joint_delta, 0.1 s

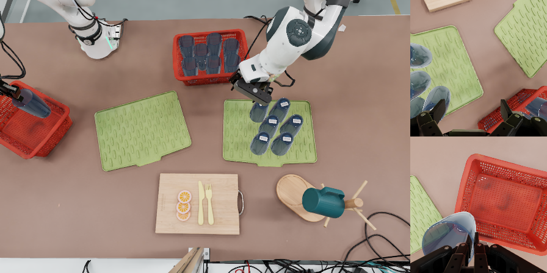R joints -9 -14 -9 -135 1 120 -4, 440 -652 266, -1 5 -100, -22 -97 -4, 8. L joints -9 -2 -26 -130 -22 134 4, 417 179 227, -6 -28 -96, -42 -86 28, 90. Camera 891 64 1040, -35 -3 -93, 0 100 -3

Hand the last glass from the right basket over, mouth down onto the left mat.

R520459502491553464500493 L497525500519365513583500
